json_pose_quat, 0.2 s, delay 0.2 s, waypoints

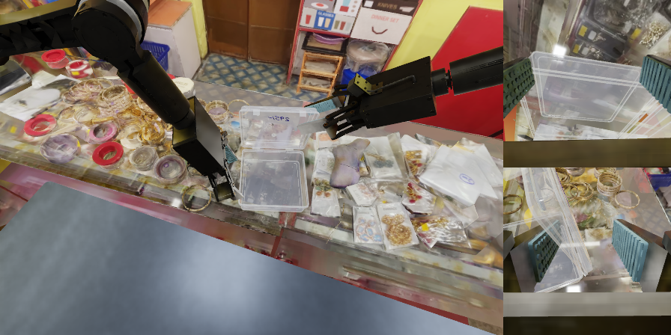R 478 16 141, 3 77 -63, 100 -4 1, 47. L 352 133 37, 15 -31 -94, 89 46 -1, 84. Base. Head 19 57. Camera 109 19 497, 52 17 -84, 32 -95 1
{"right": {"position": [0.478, 0.016, 0.141], "rotation": [0.296, -0.650, -0.628, -0.311], "gripper": 0.047}, "left": {"position": [0.352, 0.133, 0.037], "rotation": [0.146, 0.510, 0.842, -0.095], "gripper": 0.084}, "base": [0.000, 0.000, 0.000], "head": [0.326, 0.998]}

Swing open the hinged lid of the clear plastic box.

{"right": {"position": [0.489, 0.018, 0.142], "rotation": [0.305, -0.656, -0.619, -0.307], "gripper": 0.050}, "left": {"rotation": [0.140, 0.516, 0.840, -0.095]}, "base": [0.000, 0.000, -0.002], "head": [0.323, 0.995]}
